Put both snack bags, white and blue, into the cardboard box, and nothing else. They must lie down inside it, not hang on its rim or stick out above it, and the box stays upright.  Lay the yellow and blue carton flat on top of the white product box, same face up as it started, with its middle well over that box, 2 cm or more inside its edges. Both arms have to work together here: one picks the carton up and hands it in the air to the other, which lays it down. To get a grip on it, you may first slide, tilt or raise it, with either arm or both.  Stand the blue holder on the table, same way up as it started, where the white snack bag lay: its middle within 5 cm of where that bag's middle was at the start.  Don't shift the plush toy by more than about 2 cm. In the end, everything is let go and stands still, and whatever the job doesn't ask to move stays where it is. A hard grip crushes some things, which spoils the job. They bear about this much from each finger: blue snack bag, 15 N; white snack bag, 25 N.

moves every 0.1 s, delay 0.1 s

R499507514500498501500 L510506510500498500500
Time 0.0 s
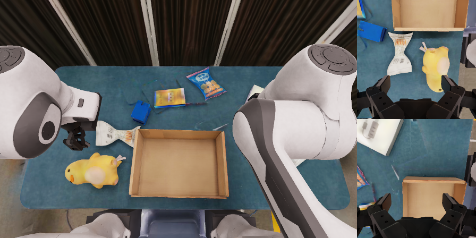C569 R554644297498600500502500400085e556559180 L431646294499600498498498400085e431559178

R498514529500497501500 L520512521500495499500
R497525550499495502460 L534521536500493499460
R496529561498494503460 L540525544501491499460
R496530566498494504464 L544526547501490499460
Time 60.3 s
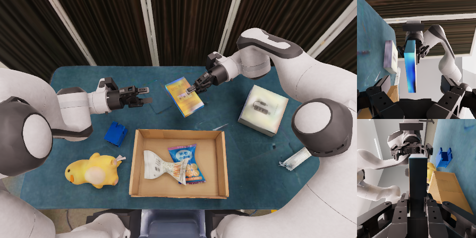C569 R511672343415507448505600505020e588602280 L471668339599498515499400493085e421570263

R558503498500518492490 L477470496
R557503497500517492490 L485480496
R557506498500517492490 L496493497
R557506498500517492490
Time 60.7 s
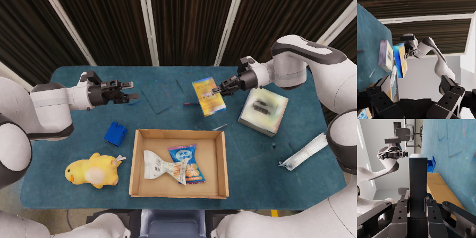C569 R540674344405519474519598502020e597589266 L461656337599498515499400493085e419565256

R558508497501518492490
R557509497501518492490
R557510498500517492490
R557511498500517492490
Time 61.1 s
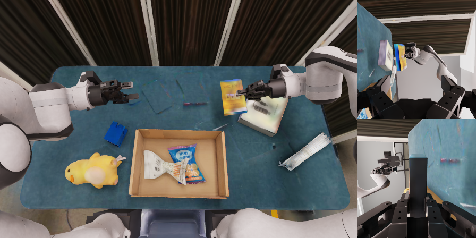C569 R563677344404529497530595497020e600582257 L461657337599498515499400494085e419565256

R557513499500517491490
R556514497500517491490
R550513498500516493490
R545513498500514494490
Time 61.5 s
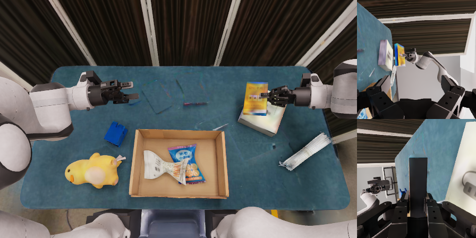C569 R589682344411541521540591488020e602578250 L461657337599498515499400494085e419565256

R533511498500510495490
R523508499500507496490
R509504500500503498490
R501502499
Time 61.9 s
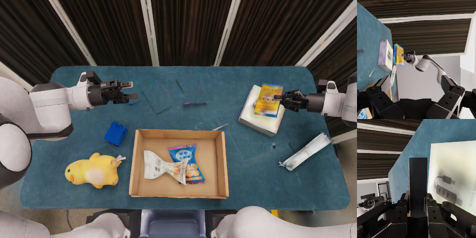C569 R602686344418547533543588482020e603578247 L461657337599498514499400494085e419565256

R498500499
hold
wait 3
R499511499
R499522499
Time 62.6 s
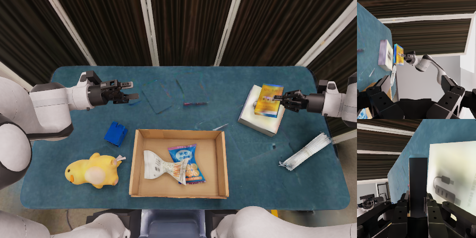C569 R602687344418547533544588482020e604578248 L461657337599498514499400494085e419565256

R500526500
R501522501
R502513502500500500525
R501511501500500500525
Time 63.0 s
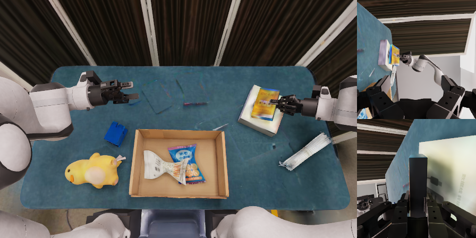C569 R602695343418547533543588482020e607582250 L461657337599498514499400494085e419565256

R500508500500500500524
R501504501500500500515
R501501501500500499506
hold
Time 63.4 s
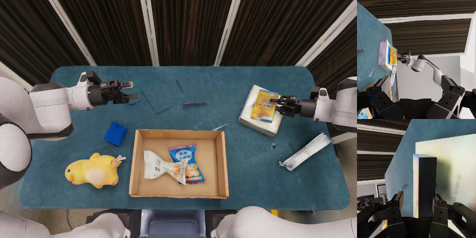C569 R602697344418546534543589482044e607584250 L461657337599498514499400494085e419565256

R506501497
R513501494
R518501492
R519501492
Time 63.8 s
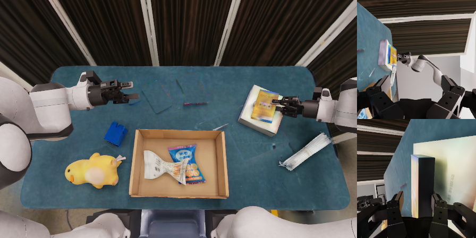C569 R605697342419547534544588482044e608584250 L461657337599498514499400494085e419565256

R517502493
R517500493
R515486494500499500540
R513473495499499501540
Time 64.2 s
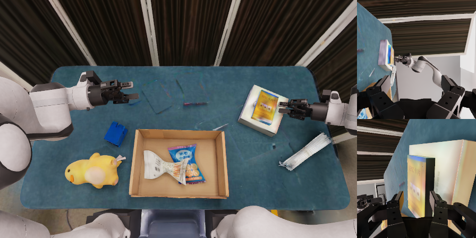C569 R613696339418547534543588482046e609584248 L461657337599498514499400494085e419565256

R507460497499500500536
R504456497500500499527
R500465498500500500518
R500475498499500501508
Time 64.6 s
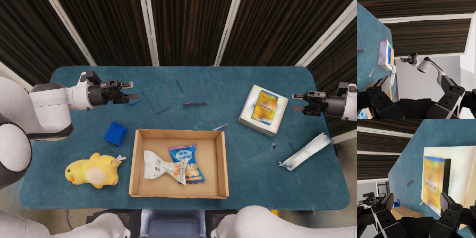C569 R616679338418547534544588482081e606578244 L461657337599498514499400494085e419565256

R501492499
R501499500
hold
hold
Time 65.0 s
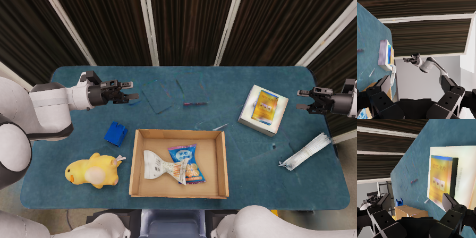C569 R616675338418547533543588482085e604576243 L461657337599498514499400494085e419565256

hold
hold
hold
hold
hold
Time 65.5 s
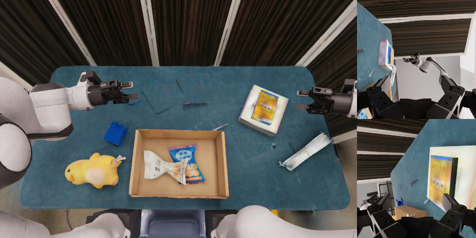C569 R616675338418547533543588482085e604576243 L461657337599498514499400494085e419565256

hold
hold
hold
hold
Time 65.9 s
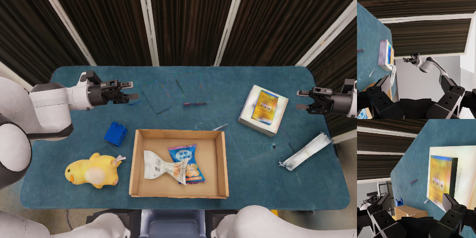C569 R616675338418547533543588482085e604576243 L461657337599498514499400494085e419565256

hold
hold
hold
hold
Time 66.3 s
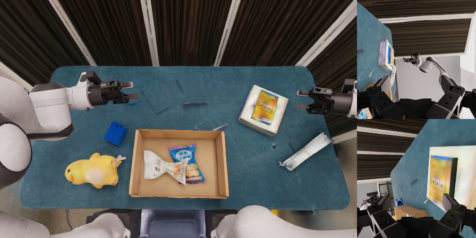C569 R616675338418547533543588482085e604576243 L461657337599498514499400494085e419565256

hold
hold
hold
hold
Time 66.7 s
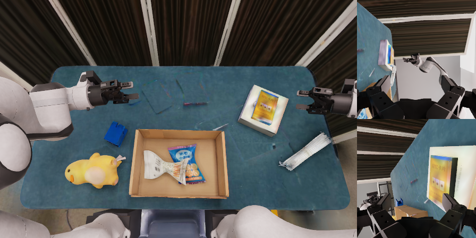C569 R616675338418547533543588482085e604576243 L461657337599498514499400494085e419565256

done
